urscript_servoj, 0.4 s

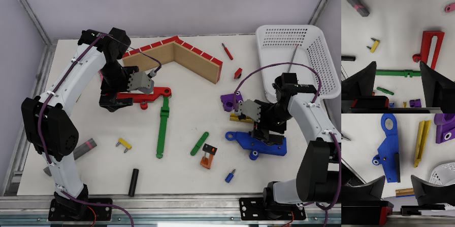R joints -4 80 55 -61 -14 -82, 235 -315 73, 10 23 -97, 98 -20 5, 81. L joints -22 108 106 -87 8 73, 321 189 166, -3 -15 -99, 100 -8 -2, 87. Camera -177 -14 929, 50 3 -87, 0 -100 -3
servoj([-0.0740, 1.3956, 0.9595, -1.0586, -0.2417, -1.4368]) # right
rq_move(23) # right
servoj([-0.3772, 1.8869, 1.8438, -1.5133, 0.1472, 1.2725]) # left
rq_move(4) # left

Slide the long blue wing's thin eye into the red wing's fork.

servoj([-0.1256, 1.3851, 0.9040, -1.0836, -0.3255, -1.5395]) # right
rq_move(26) # right
servoj([-0.3786, 1.8682, 1.8357, -1.5063, 0.1534, 1.2624]) # left
rq_move(2) # left
